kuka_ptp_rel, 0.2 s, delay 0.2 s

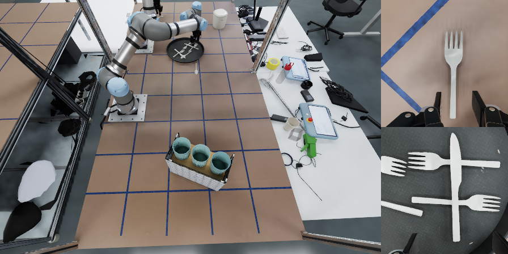R joints 133 -32 45 -103 -90 -103, 526 299 68, 0 0 -100, 56 83 0, 88. L joints -2 -106 -121 -43 90 40, 150 854 51, 0 0 -100, 74 -67 0, 40. Camera 427 -1104 1022, 2 48 -88, 100 -4 0

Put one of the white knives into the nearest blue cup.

R: PTP_REL {A1 0.00, A2 -0.16, A3 0.25, A4 -0.11, A5 -0.02, A6 -0.02}
L: GRIP(39.6)
